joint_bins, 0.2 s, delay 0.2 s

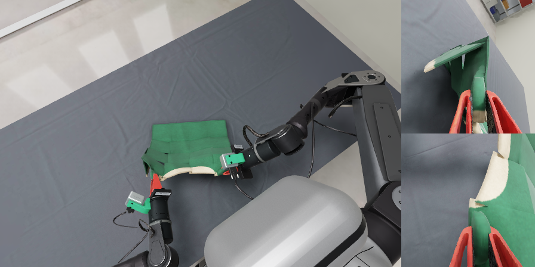R joints 20 128 -29 -44 -57 39, 281 -78 181, 21 65 -73, 93 -36 -6, 12. L joints -2 136 -29 105 87 -136, 383 122 203, 85 -34 -40, 12 -61 78, 12. Camera 218 67 926, 27 -19 -94, -58 -82 0

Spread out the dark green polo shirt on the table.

121 132 128 123 124 131 0 136 124 127 136 123 132 0
